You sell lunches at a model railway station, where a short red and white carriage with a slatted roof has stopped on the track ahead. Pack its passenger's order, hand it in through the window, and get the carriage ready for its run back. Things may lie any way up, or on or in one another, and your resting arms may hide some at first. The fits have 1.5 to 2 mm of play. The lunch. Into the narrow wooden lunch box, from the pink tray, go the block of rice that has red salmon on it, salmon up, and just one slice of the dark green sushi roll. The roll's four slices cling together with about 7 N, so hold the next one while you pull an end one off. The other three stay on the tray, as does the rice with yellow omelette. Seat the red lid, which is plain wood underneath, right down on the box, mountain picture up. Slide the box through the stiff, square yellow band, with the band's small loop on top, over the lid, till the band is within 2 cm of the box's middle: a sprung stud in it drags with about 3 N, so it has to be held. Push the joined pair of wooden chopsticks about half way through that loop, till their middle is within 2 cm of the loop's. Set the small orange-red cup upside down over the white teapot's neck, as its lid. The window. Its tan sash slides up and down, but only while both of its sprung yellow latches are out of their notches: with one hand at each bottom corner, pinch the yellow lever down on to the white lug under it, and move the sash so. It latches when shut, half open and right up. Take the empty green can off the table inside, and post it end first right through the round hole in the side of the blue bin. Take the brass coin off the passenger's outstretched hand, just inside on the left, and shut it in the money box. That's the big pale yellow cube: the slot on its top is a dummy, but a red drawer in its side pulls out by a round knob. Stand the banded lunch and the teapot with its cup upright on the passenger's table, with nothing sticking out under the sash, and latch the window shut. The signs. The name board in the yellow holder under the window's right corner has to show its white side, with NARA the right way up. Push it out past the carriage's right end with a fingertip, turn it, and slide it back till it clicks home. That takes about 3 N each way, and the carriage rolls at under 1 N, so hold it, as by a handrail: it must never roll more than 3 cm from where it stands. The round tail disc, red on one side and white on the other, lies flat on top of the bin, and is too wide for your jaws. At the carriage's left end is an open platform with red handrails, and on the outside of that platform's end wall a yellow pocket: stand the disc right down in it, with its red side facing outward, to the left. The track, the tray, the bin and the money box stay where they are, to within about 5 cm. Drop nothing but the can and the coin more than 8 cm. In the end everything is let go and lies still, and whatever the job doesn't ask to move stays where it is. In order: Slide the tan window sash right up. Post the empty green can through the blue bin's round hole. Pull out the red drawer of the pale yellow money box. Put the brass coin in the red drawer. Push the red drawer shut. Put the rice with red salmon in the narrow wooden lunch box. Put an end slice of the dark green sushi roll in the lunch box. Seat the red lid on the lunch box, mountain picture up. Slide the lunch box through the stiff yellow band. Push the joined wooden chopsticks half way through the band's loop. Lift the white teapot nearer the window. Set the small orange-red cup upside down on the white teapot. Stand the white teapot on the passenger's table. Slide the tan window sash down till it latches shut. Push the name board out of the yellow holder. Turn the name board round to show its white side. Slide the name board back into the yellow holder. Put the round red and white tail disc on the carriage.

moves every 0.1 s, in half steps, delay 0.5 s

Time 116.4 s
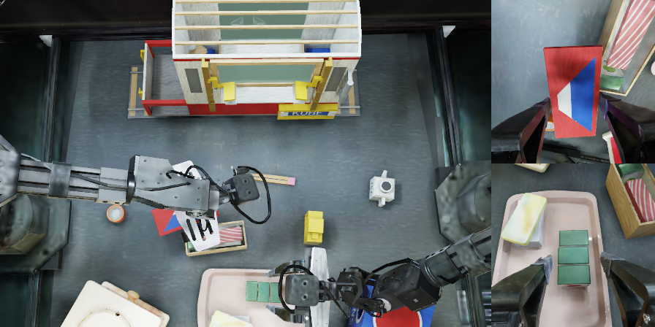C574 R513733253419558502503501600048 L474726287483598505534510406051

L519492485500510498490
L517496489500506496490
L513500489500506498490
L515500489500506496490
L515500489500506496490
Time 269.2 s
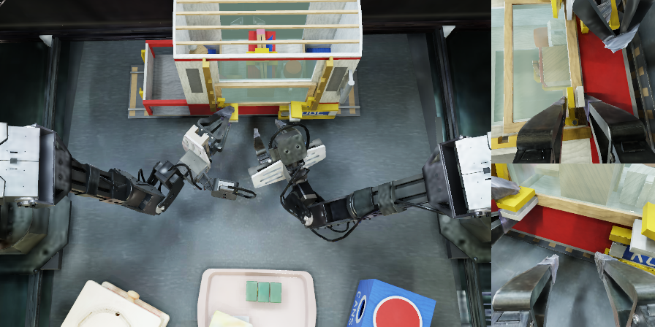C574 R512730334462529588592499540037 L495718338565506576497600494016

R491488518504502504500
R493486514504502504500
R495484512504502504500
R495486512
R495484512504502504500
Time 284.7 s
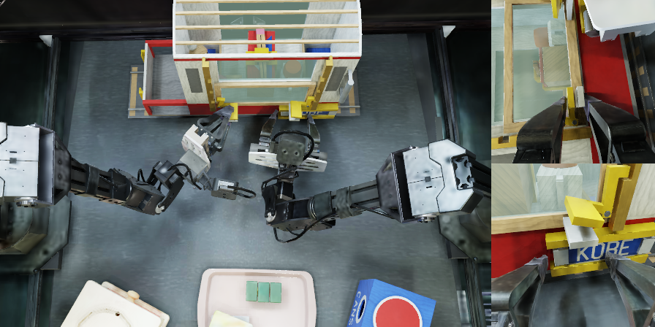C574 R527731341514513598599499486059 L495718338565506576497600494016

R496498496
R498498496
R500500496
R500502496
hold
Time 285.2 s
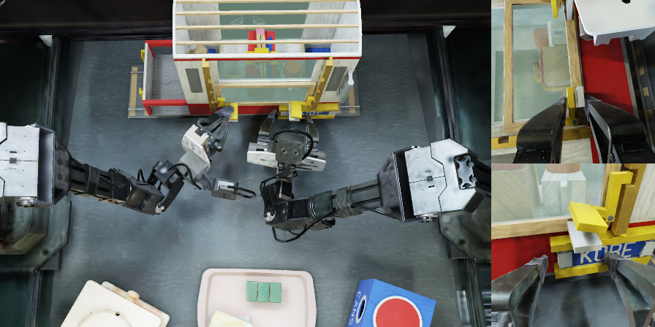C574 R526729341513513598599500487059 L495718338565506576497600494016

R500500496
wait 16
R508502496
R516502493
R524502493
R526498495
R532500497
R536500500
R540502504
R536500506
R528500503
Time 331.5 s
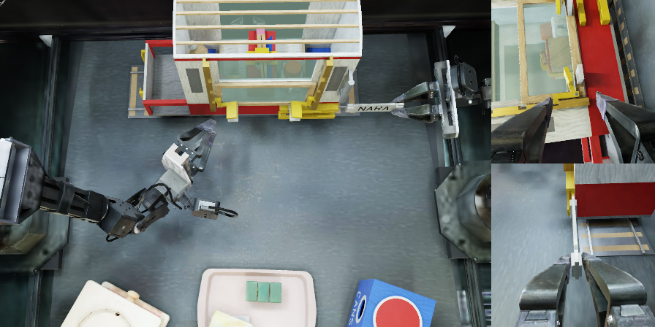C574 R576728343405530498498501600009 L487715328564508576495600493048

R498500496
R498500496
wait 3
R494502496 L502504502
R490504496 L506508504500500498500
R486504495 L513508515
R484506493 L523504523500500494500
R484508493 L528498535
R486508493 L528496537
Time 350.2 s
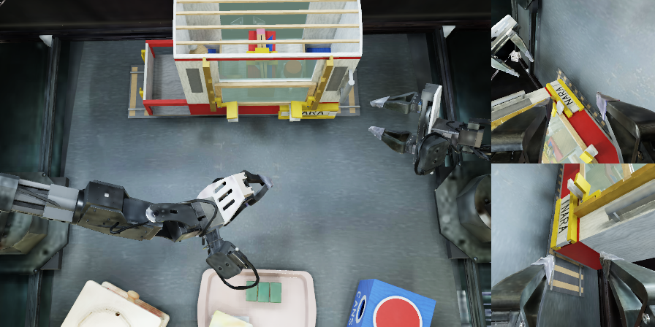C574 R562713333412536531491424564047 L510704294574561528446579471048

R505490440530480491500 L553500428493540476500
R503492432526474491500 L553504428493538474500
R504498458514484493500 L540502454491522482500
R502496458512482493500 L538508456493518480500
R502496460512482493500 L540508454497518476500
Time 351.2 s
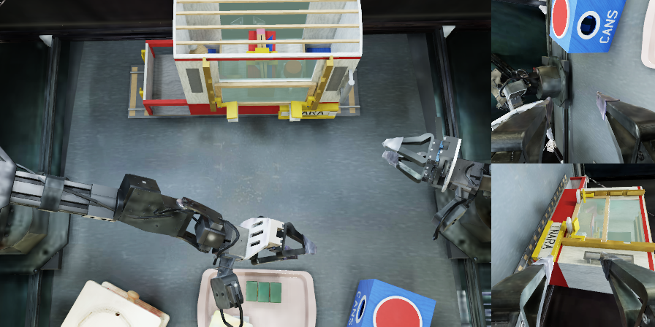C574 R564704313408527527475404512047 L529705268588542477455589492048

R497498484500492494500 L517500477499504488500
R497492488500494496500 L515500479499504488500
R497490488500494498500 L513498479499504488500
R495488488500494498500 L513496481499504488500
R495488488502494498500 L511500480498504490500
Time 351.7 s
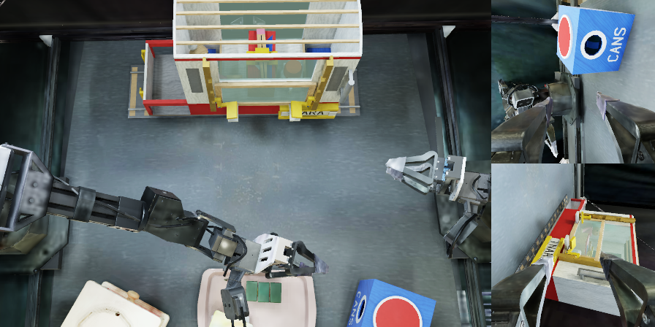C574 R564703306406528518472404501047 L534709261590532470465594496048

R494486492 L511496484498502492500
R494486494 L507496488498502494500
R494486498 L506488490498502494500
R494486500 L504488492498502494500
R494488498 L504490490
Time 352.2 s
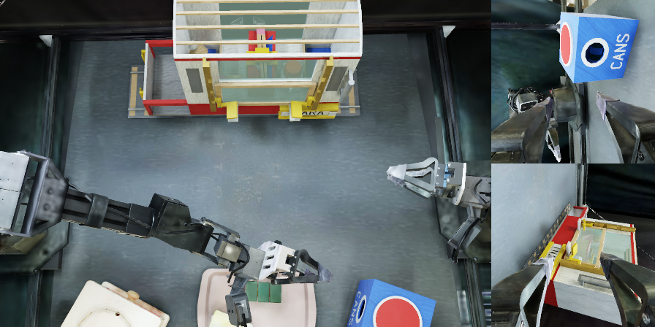C574 R565704303406530514470405499047 L536711258591527468470595497048

R494488498 L504492494
R494492498 L502492494
R496494500 L500496496
hold
hold
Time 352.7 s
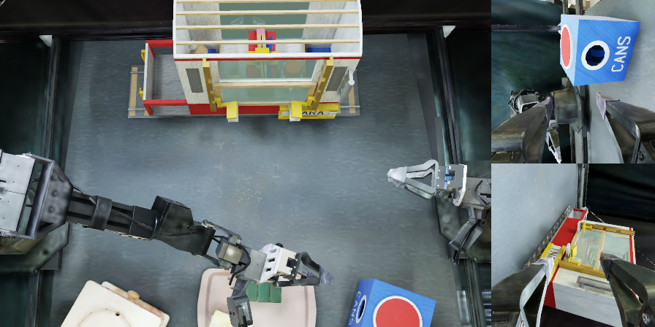C574 R565704302405530513469405497047 L537711257591526468472596497048

hold
hold
R501496482504490494500 L515516481505500488500
R504494462509480488500 L528532459511500476500
R504492456509476488500 L528536451509502476500
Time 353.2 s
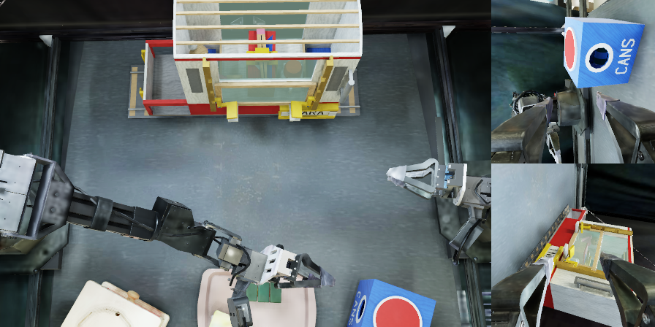C574 R564702302406530513469405497047 L537710257591524467474597497048

R504490454509474482500 L515518469503500486500
R506488454511474476500 L508504494498498494500
R506492448511474470500 L504498506
R506494448512474466500 L502498506
R506494450514474467500 L502498506
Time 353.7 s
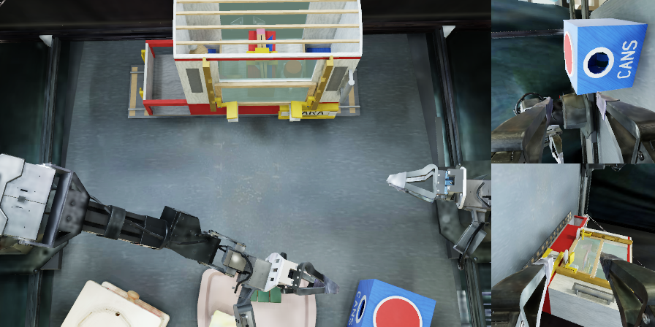C574 R564702298406534507465407491048 L540714252593518467482598503048

R508496456514476465500 L502498506
R506498454514476465500 L502500506
R506502452512476464500 L500500504
R508506452512476464500 L502498504
R508506454514476465500
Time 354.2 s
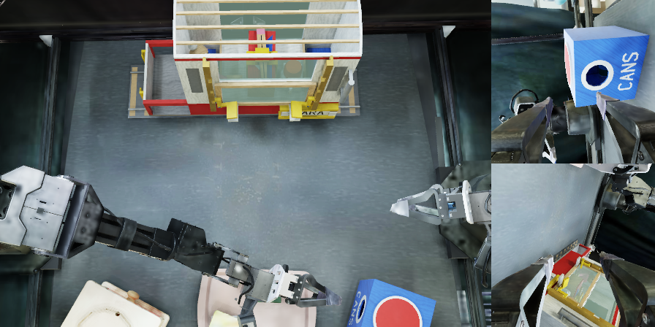C574 R565699287415553492451417474048 L542715249593513467487599503048

R508506452514474465500
R508508452512474464500
R508508452512474464500
R508506452510476466500
R510508452510474464500
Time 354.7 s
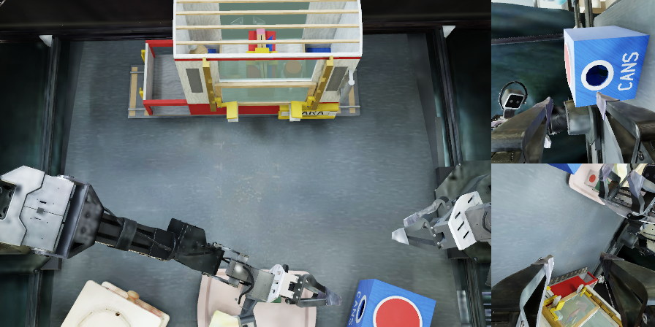C574 R566700277435575485437436455048 L542715249593513467487599503048

R510506452508472464500
R510504450506474464500
R512504449506474466500
R512504449504472466500
R512506449502470466500
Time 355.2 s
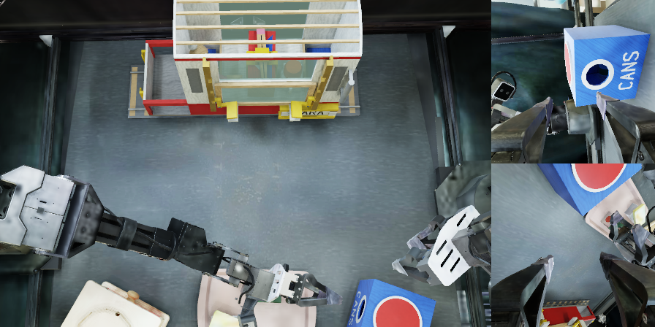C574 R567702266461591483433460437048 L542715250594513467487599503048

R512504451500472466500
R514506449500470464500
R512504451497472468500
R512502457495476472500
R512500466495480478500
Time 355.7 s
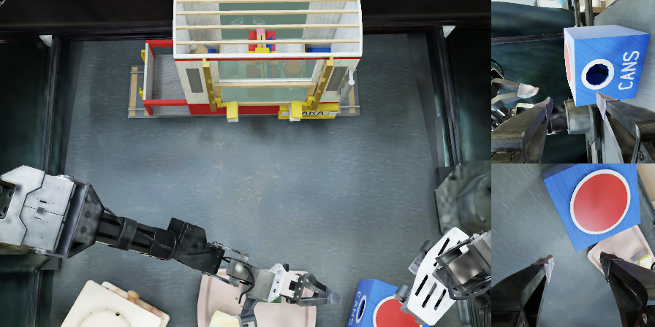C574 R568704255492598484439482423048 L542715250594513467487599503048

R511496480497488488500
R509494484496490490500
R509492482494488492500
R509492482494488490500
R509494484494488492500
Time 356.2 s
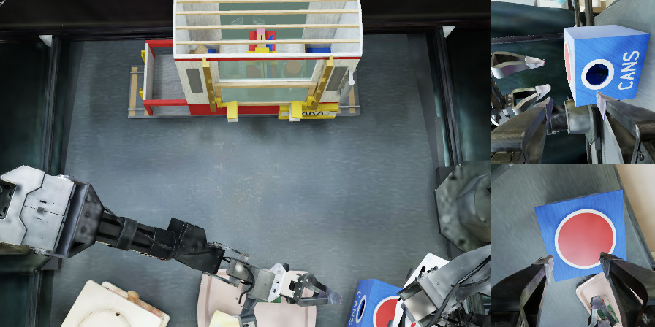C574 R569707245518597485452495413048 L542715250594513467487599503048

R511494484496488492500
R509492484496488492500
R511492488496490492500
R508490494496494496500
R508486498494496500500
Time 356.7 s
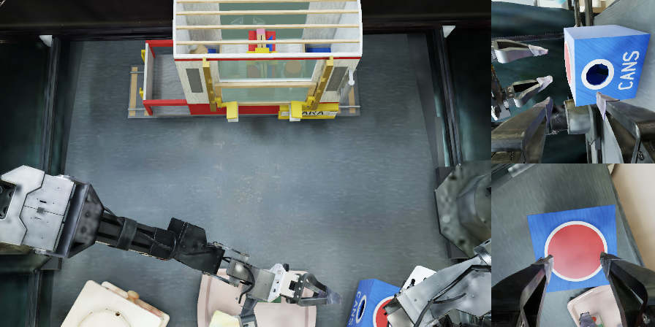C574 R569709240530595486458500409048 L542715250594513467487599503048

R506484500494496502500
R506486502
R508486502
R506488502
R504490502
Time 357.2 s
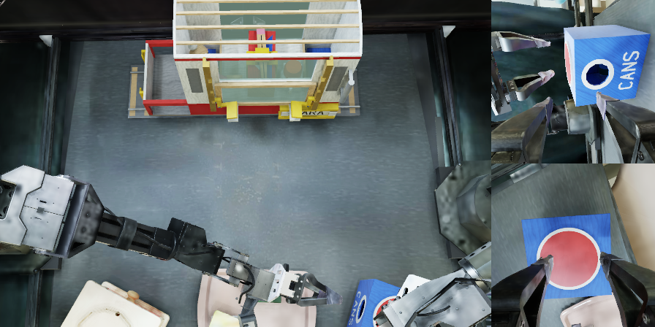C574 R570710237536593488463502407048 L542715250594513467487599503048

R504496502
hold
R504504504
R502502502
hold
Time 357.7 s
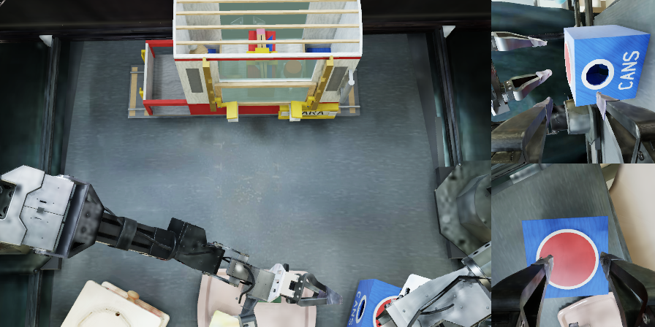C574 R570709237535593486464499407048 L542715250594513467487599503048

hold
hold
hold
hold
hold
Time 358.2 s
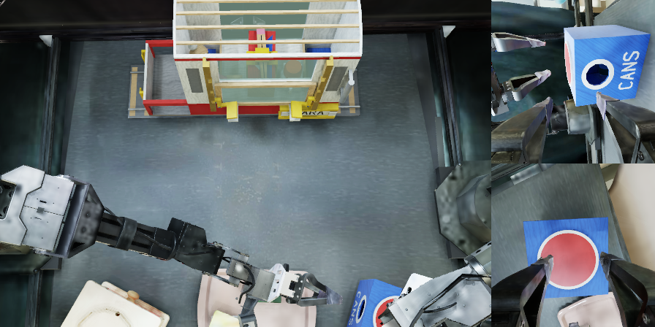C574 R571709237535592486465499406048 L542715250594513467487599503048

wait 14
R518514499
R532526499
R538528496
R538524494500498500500
R532520495
R520514495
R512514497
R510514496
R510516496
R508516496
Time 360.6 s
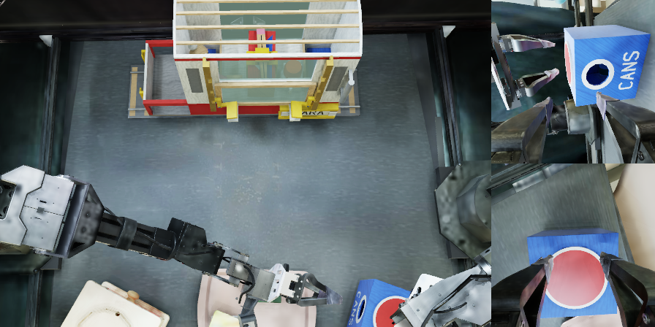C574 R577713237535593486465499406048 L542715250594513467487599503048

R506516496
R506518498
R506516498 L498504500
R506512498
R506508496
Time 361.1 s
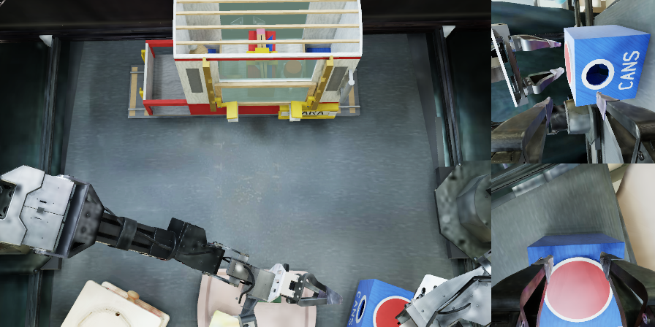C574 R579716237535593486465499406048 L542715250594513467487599503048

R506510498
R506508496
R506510498
R506510498
R506508498
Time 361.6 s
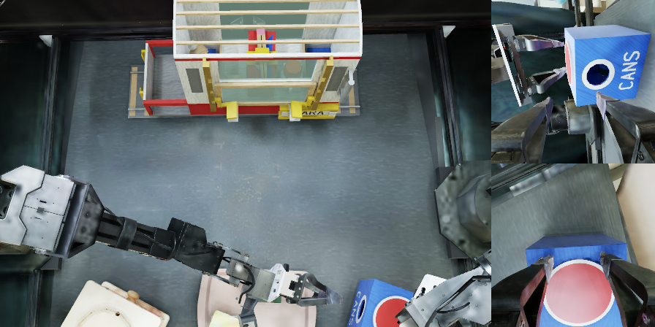C574 R579717237534593486465499406048 L542715250594513467487599502048

R504508498
R504508496
R506510498
R506508496
R506508498
R506510498 L500504500
R506508496
R500504500
R492502502
R482502507
R470502509
R461500512
R457502512
R463502512
R472502509
R474502509
R472502509
R469502513
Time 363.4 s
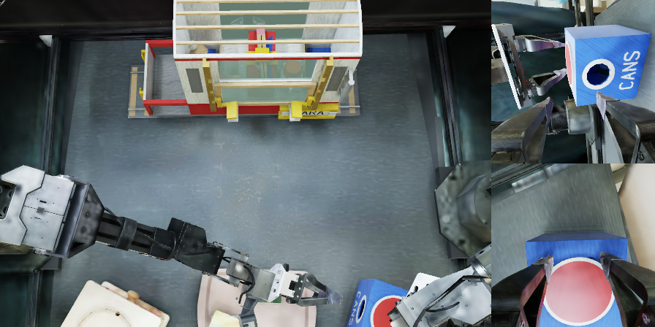C574 R576717238537592486467499406048 L542715250594513467487599502048

R467502513
R472502509
R480502507
R484502507
R484502507
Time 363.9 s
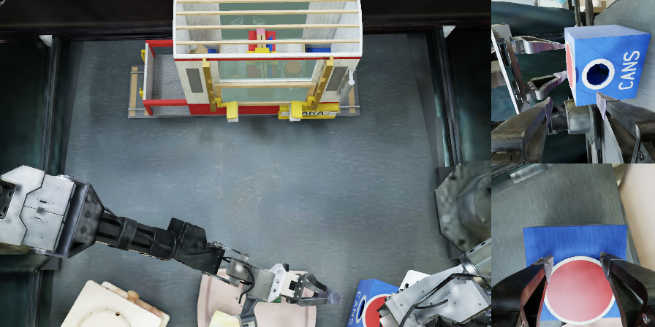C574 R573717239537592486467499406048 L542715250594513467487599502048

R484502505
R484502505
R486502505
R490502506
R492502504
R496502502
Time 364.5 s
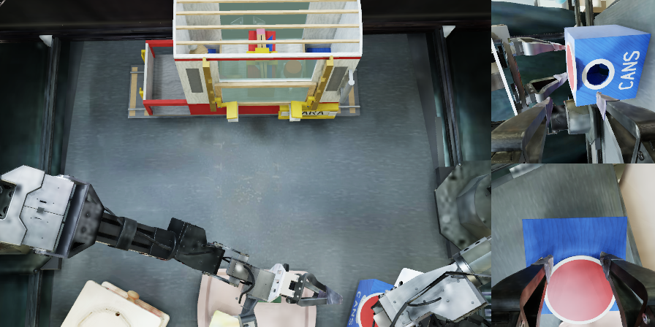C574 R571717239537592486467499406048 L542715250594513467487599502048

R496502504
R496502502
R496502502
R496502502
R496502502
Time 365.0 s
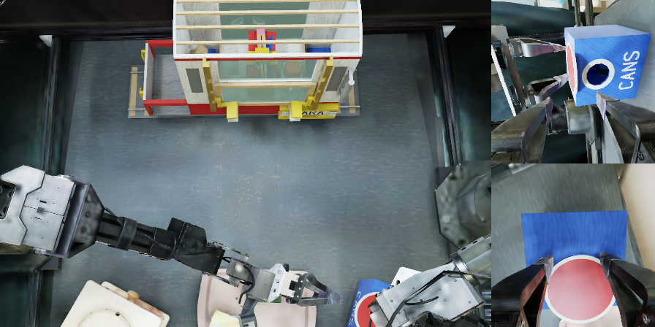C574 R570717240536592486466499406048 L542715250594513467487599503048

R496502502
hold
R498502504
hold
hold
R498502504
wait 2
R498502504
hold
R498502502 L504496500500500496500
L508494498498498492500
R496502502 L520496495498498492500
R498500504 L531494489498498492500
L535496486498500496500
L535494484
L531498483
L521496485
L515498485
L515496483
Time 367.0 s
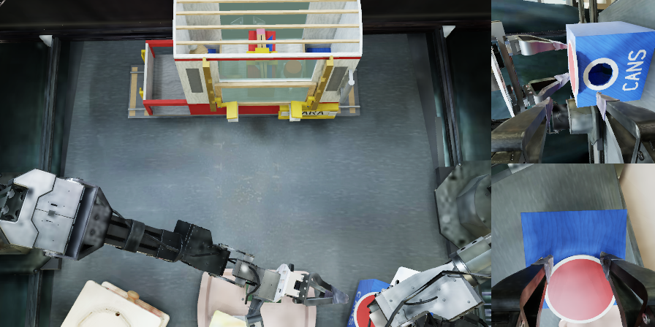C574 R570717240536592486466499406048 L546716250594510469490600502048

R496502502 L515494483
R496502502 L515494483
L515494485
R496502502 L511494486
R496502502 L507490488
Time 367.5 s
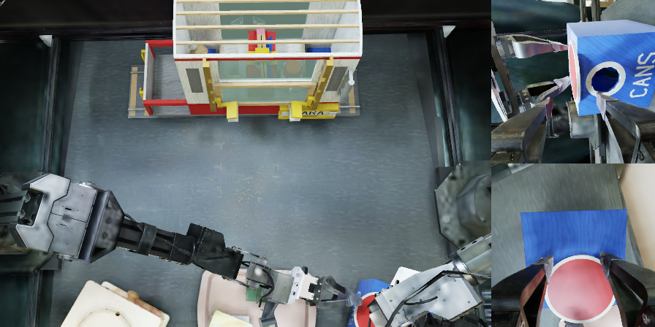C574 R570717240536592486466499406048 L551716249595510469490600502048

R498502504 L503490488
L501490486
R496502502 L499494488
L499494488
R498502502 L500490490
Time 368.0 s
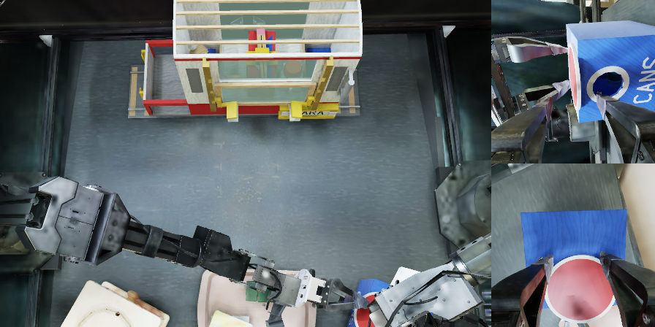C574 R570717240536592486466499406048 L554717248595510469490600502048

L500492494
R498502502 L502494498
L500496502
L500496498
hold
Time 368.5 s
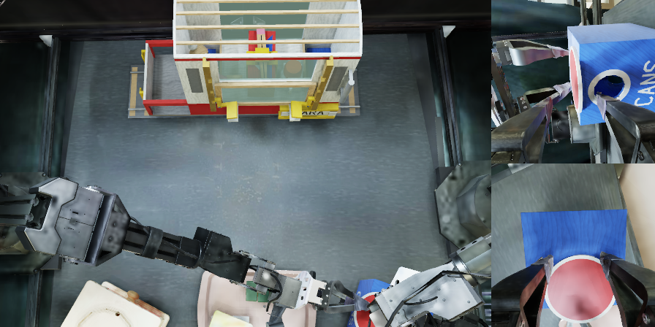C574 R570717240536592486466499406048 L554716247594509469490600501048

hold
R498502502
hold
L500498502500498498460
L500498502500500498460
L500500500500500498466
L500500500500500500486
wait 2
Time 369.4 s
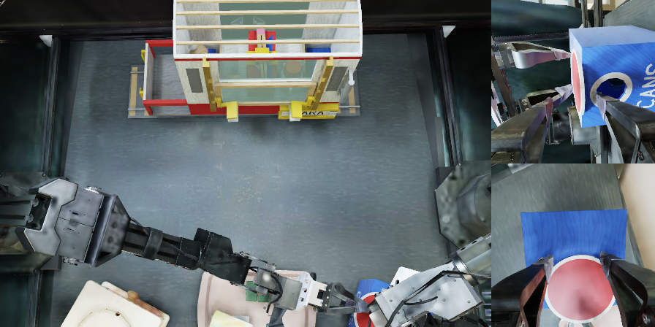C574 R570717240536592486466499406048 L554716246594509468491600501041

R498502502
hold
hold
hold
hold
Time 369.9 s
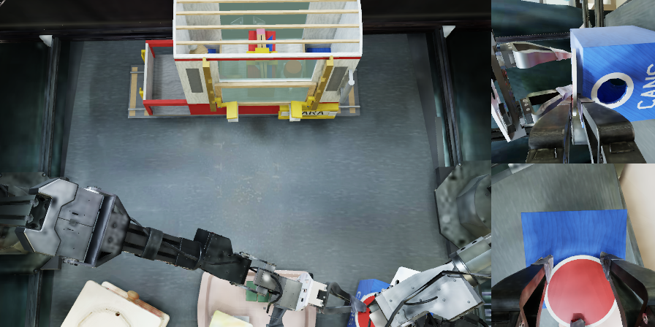C574 R570717240536592486466499406048 L554716246594509468491600501003

hold
R498502502
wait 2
R498502502
hold
R498502502
hold
R496502504
R498502502
hold
R504496500 L484484505
R510490498 L465470510
R514468499 L441448523496496508498
R518446499 L424428533489494514498
R514428505 L420436540485492519498
R512420511 L422460542485490523498
R509420512 L424478545485490525499
R511420521 L428480549483486523498
R513418525 L428484551483486523499
R515420525 L432486547483486523499
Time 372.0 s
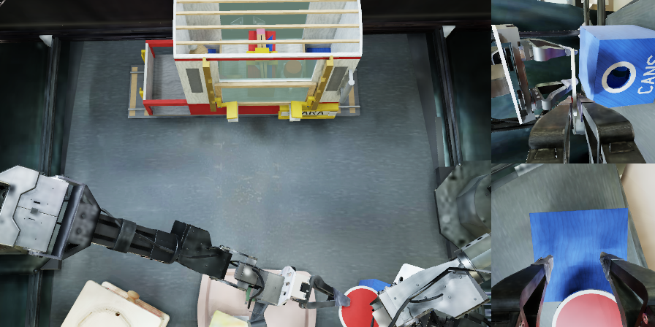C574 R570713241536592488465501406048 L544707249594513469486599497003

R511446515 L432488551481484523498
R510472502 L430492553481482523498
R508486496 L434494547483484521498
R506488494 L434498551481482521498
R504488494 L434498553479480521498
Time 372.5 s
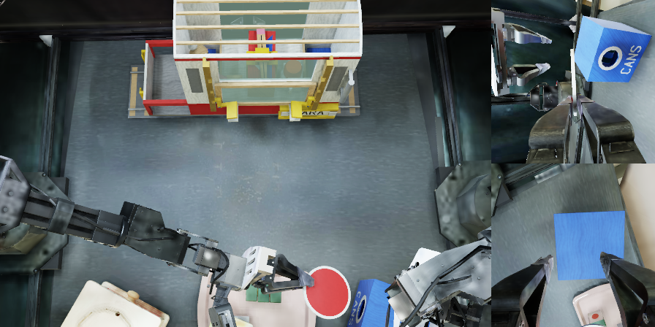C574 R571698247536592488465501406048 L528700257593524474471594482003

R506488494 L440502547481482519498
R506492492 L440502549481480519498
R504494494 L436504553479476519498
R502498496 L446508546481480517498
R502498496 L448512550479478519498
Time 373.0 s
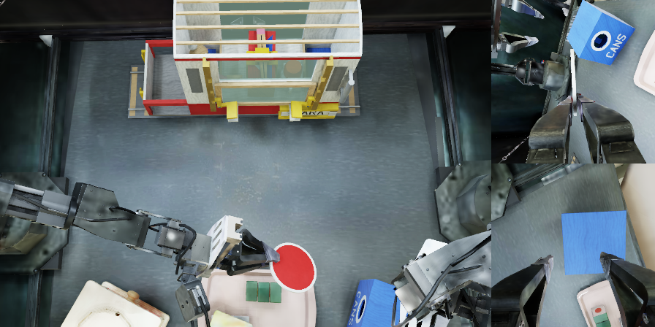C574 R572694249536593487465501406048 L514695266592534481461585464003

L443514555477474521498
L460516544485480517498
L462518546483478517498
L456522552479472519498
L449520562475466521498
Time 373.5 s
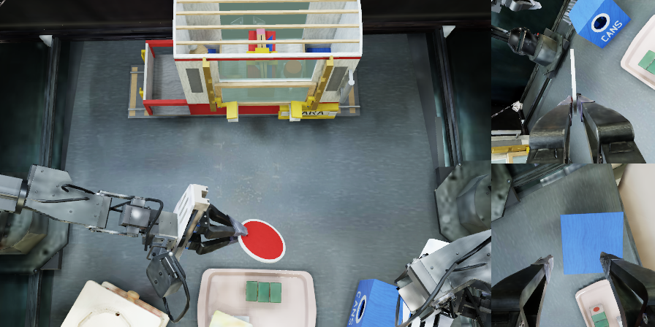C574 R572693248535593486465500406048 L501691276591541488460573445003

L447520564475466521498
L447520562477466519498
L449520560475464519499
L466520541485476515498
L470522537487478515498
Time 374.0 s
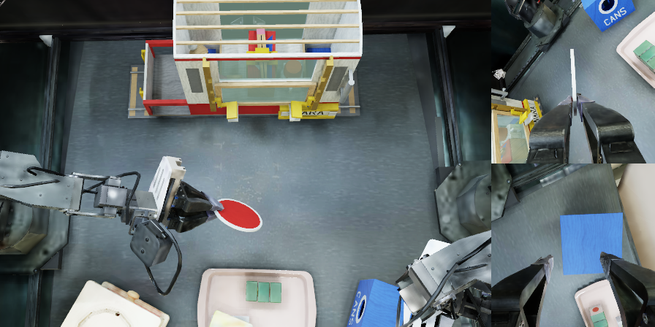C574 R573693248535593486465499406048 L491690285588548497466557426003

L472520537487478513498
L474518539485478511498
L483514527492486510498
L485516521492488510498
L489514520492488510498
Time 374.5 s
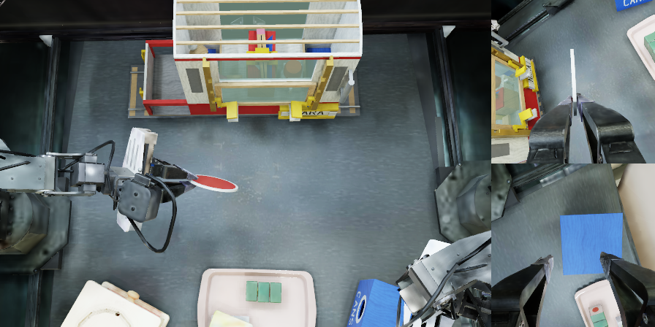C574 R573693248535593486465499406048 L481690296582556508481540411003

L489512522494486508498
L491508520494488506498
L493506520496490506498
L493508520496490508498
L493508520494488508498
